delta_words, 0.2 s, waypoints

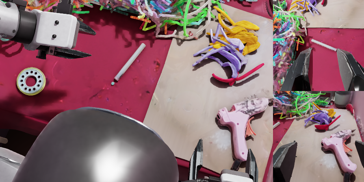R 153 663 49, 17 29 94, 98 2 -18, 80. L -84 612 226, 77 64 1, -18 23 -96, 32. Camera 775, 0 97 23, 100 0 0

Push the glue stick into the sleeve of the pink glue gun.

L right 14 down 11 near 1 tipaway 2 cw 10 tipleft 6 close 1
